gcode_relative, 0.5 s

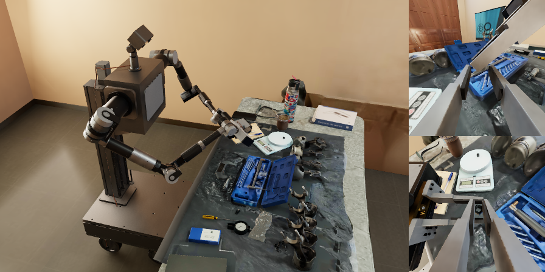R 641 146 129, 39 60 -70, 73 -67 -17, 10. L 636 153 111, 72 -67 -17, -68 -73 1, 25. Base. Head 0 43. Camera 857 -1541 1304, -22 79 -56, 96 27 0

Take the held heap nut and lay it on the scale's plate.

T1 G91 G1 X-0.8 Y-0.1 Z-3.7 A-0.1 B0.3 C0.1 S5.1
T2 G91 G1 X0.0 Y0.0 Z0.0 A0.0 B0.0 C0.0 S21.6
